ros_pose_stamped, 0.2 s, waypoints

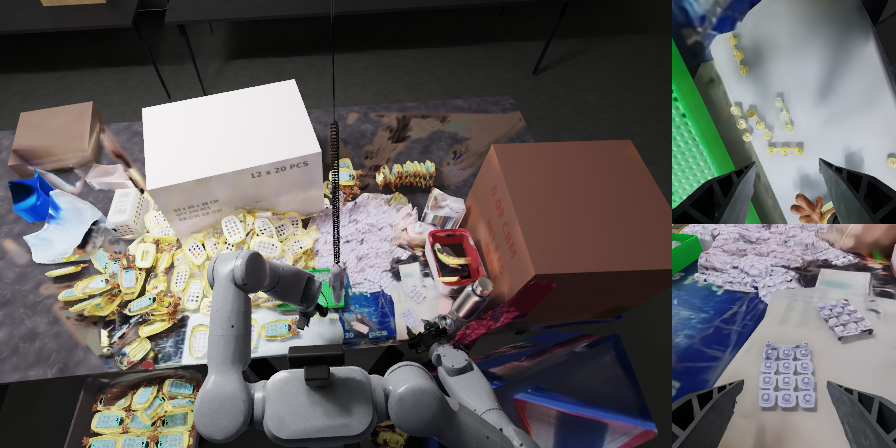R 299 -329 38, 77 26 -59, 31 -95 -1, 57. L 339 51 45, 0 -1 -100, -94 35 0, 43. Camera -126 -27 1407, 53 -3 -85, -5 -100 0
right_pose: {position: {x: 0.2994, y: -0.3288, z: 0.0384}, orientation: {x: -0.880, y: -0.140, z: -0.448, w: 0.077}}
right_gripper: {position: 0.0571}
left_pose: {position: {x: 0.3394, y: 0.0509, z: 0.0451}, orientation: {x: 0.569, y: -0.822, z: 0.002, w: 0.002}}
left_gripper: {position: 0.0426}

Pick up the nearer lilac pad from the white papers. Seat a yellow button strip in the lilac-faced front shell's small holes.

right_pose: {position: {x: 0.2994, y: -0.3289, z: 0.0385}, orientation: {x: -0.880, y: -0.140, z: -0.448, w: 0.077}}
left_pose: {position: {x: 0.3415, y: 0.0481, z: 0.0443}, orientation: {x: 0.558, y: -0.830, z: 0.001, w: -0.002}}
left_gripper: {position: 0.0420}
